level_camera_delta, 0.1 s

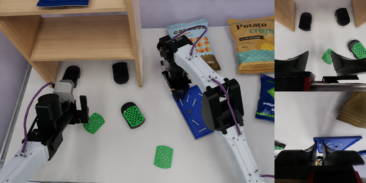R 101 837 407, 4 99 -11, 95 0 31, 19. L -290 768 340, 6 59 81, 100 1 -8, 83. Camera 852, -7 88 46, 100 8 0

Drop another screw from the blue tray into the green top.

R500504500499500500481 L500500500500500500500
